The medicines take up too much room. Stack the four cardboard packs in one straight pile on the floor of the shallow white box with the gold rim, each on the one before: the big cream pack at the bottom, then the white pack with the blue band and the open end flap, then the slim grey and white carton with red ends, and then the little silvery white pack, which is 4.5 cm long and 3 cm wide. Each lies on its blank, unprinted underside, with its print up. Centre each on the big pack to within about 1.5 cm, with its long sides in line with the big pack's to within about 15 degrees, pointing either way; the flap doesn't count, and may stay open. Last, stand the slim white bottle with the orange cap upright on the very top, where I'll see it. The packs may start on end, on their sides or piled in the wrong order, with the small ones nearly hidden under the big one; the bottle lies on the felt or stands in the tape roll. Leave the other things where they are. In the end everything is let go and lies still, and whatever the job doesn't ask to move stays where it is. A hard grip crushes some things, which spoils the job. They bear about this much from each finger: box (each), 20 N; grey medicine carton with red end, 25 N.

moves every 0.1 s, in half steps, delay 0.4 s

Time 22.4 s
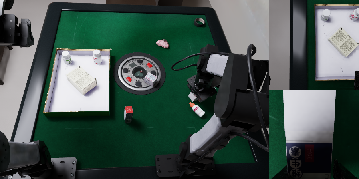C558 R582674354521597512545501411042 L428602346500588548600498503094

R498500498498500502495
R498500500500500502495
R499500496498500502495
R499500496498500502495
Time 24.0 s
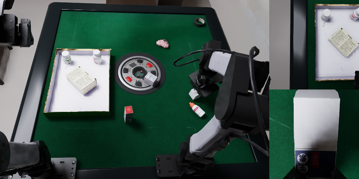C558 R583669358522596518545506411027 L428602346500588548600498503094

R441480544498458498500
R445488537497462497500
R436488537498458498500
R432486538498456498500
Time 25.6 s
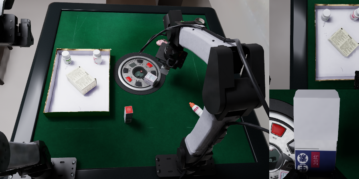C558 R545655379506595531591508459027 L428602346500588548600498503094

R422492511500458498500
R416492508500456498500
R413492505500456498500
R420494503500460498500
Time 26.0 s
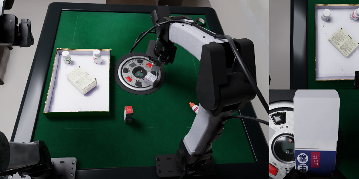C558 R534654382501595531597506476027 L428602346500588548600498503094

R412494499500458498500
R411494495500456498500
R417494496500460498500
R412494491500458498500
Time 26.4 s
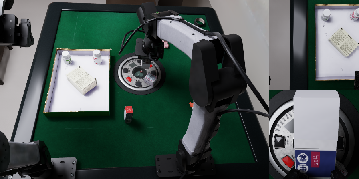C558 R521652383496595530600506495027 L428602346500588548600498503094

R411496486500456498500
R417496486500458498500
R414498481500458498500
R411496478500456500500
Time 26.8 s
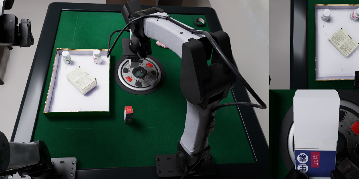C558 R508651382492595529599505513027 L428602346500588548600498503094

R415498477500458500500
R412498472500458500500
R411500468500456498500
R417500469500458498500
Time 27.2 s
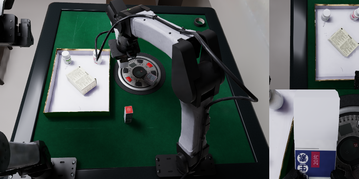C558 R496650379488595527595503530027 L428602346500588548600498503094

R421506466500460498500
R429510468498464498500
R437514472498468500500
R447512478500474500500
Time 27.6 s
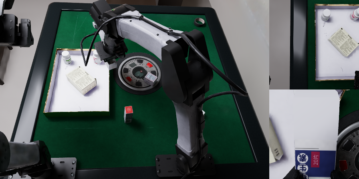C558 R484650375484595525588503547027 L428602346500588548600498503094

R459516481498478500500
R466518486498482500500
R468520489498484500500
R470520489498486500500
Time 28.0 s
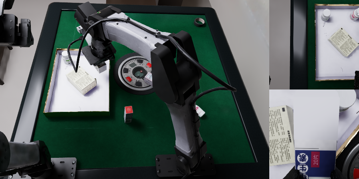C558 R474651371482596522580502559027 L428602346500588548600498503094

R470518489498486500500
R470514489500488500500
R470514489500488500500
R472514490500488500500
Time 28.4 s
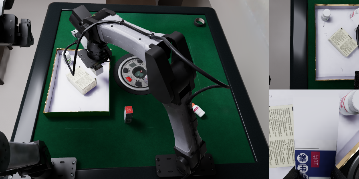C558 R471653369482596519577502563027 L428602346500588548600498503094

R477512493500490502500
R481508494500490502500
R483506494500490502500
R483504494500490502500
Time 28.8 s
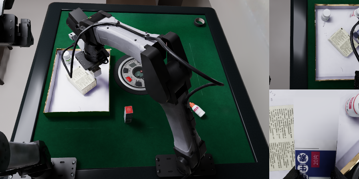C558 R469655368483597518576501565027 L428602346500588548600498503094

R483504494500492502500
R483504494500492502500
R487506495500492502500
R491504496
R494502499
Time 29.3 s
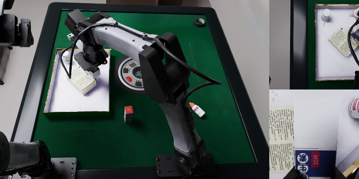C558 R468656368483597518575501566027 L428602346500588548600498503094

R496500501
hold
hold
hold
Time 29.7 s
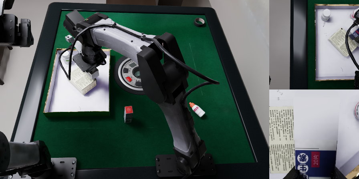C558 R467657367482597516573502568027 L428602346500588548600498503094

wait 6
R490502500
R480504498
R469506493502498502500
R461506489502496502500
R473504492
R475502494
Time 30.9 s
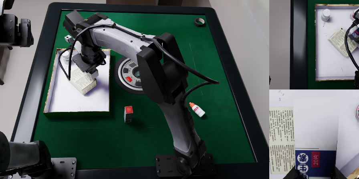C558 R466657367481597516572502569027 L428602346500588548600498503094

R479502495502502502500
R478502497
R480502496
R488500499
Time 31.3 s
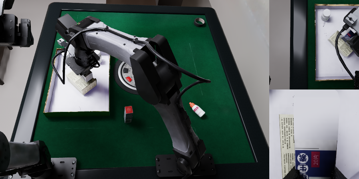C558 R460659364480597516569502572027 L428602346500588548600498503094

R497498503
R501496504
R503496507
R503496507
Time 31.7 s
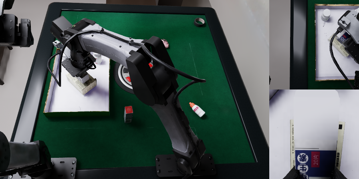C558 R457660363479597516568503573027 L428602346500588548600498503094

R503496507
R501504506
R501510506498502500500
R499514506
R501514506
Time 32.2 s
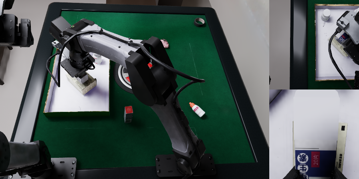C558 R456659363479596516569503573027 L428602346500588548600498503094

R503514505498502498500
R503510505
R503508505
R503506505498500498532
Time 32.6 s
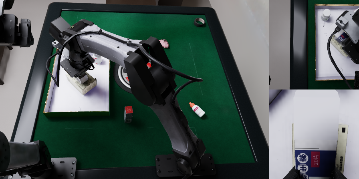C558 R456661363479597516569503572027 L428602346500588548600498503094

R503504505498500498532
R503504503498500498518
R509506498
R511506496
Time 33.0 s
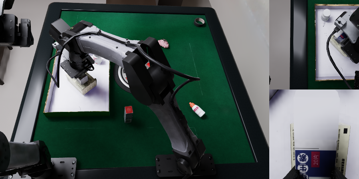C558 R455662363480597515570503572034 L428602346500588548600498503094

R511506496
R511506496
R509506496
R507506495
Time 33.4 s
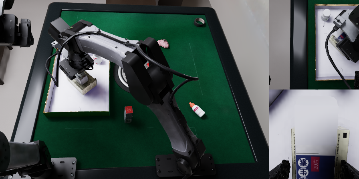C558 R455662364479597516570503572058 L428602346500588548600498503094

R505506495
R505506497
R503504497
R502502498
hold
R505482497502500502500
R507462495505500505500
R521436497507502508500
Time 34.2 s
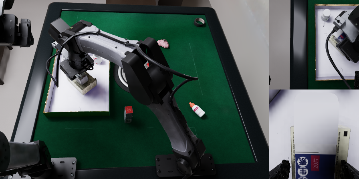C558 R455662364480597515570503572058 L428602346500588548600498503094

R533410497510504510500
R533394501511504515500
R545378508513506515500
R557384511512508513500
R570398507508508510500
R579404505507508508500 L511508506498500500495
R579406503507508506500 L522516511498498500495
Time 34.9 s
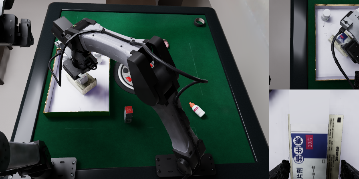C558 R459657363480597516571503571058 L428602346500588548600498503094

R580404501507508506500 L529524517496498499495
R556422496507504506500 L521524515496498499495
R559426493507504506500 L527532516496494501495
R565426492507506506500 L538540521496494501495
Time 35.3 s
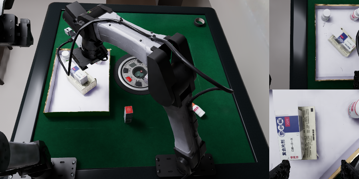C558 R469646365479596519575503566058 L428602347500588548600498503091

R579420493507508506500 L554548524494494501495
R562426495507506508500 L536534520496492501495
R561424491507506508500 L535534520498490502495
R564426488507506508500 L539538517499490504495
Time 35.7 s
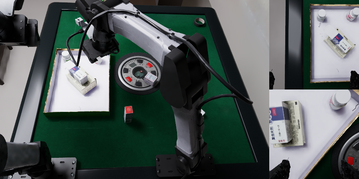C558 R478638367479595521578503563058 L434604349501588547600498502084

R575420486507508508500 L556548516497492503495
R560426489508506508500 L538536513499490504495
R563426485509506506500 L536534512502488502495
R563428483509506506500 L541536511503488505495
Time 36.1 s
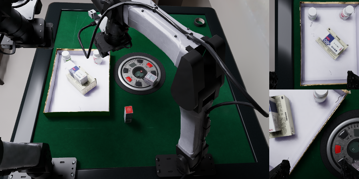C558 R487631368480595523581503558058 L442609351501589545600497502077

R575424484509510506500 L558544507501490504495
R562428487510508508500 L539534507501492504495
R563426483512508509500 L538534504503488503495
R565426482512508509500 L541538501505488503495
